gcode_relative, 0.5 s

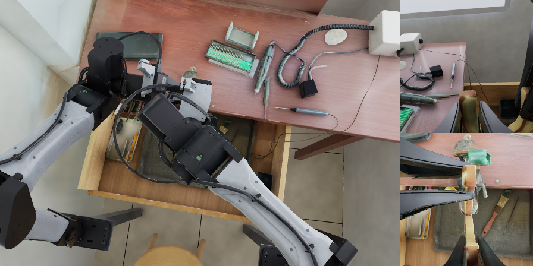R 307 29 227, 51 12 -85, 4 -99 -12, 9. L 359 42 225, 4 -98 -17, -100 -4 -4, 17. Camera 146 -20 871, 20 3 -98, 15 -99 0

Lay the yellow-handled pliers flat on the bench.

T1 G91 G1 X-0.6 Y0.4 Z0.2 A0.0 B0.0 C0.0 S0.0
T2 G91 G1 X-0.2 Y0.1 Z-0.1 A0.0 B0.0 C0.1 S0.0
